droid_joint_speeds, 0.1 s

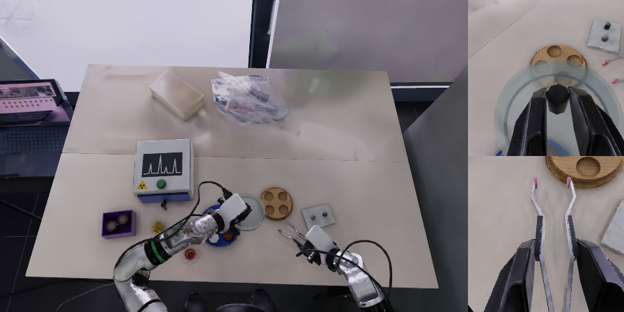R joints 4 -70 -8 -30 51 51 33, 248 -190 62, 47 50 -73, 71 -70 -2, 30. L joints -59 50 -44 -20 -77 44 9, 330 -22 120, 50 -71 -50, -81 -59 3, 17. Camera 78 15 985, 43 0 -90, 2 -100 0

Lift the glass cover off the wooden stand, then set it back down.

[0.39, 0.12, -0.42, 0.25, -0.10, -0.11, 0.09, 0.66, -0.44, -0.67, -0.24, 0.76, 0.20, 0.05, -0.08, 1.00]
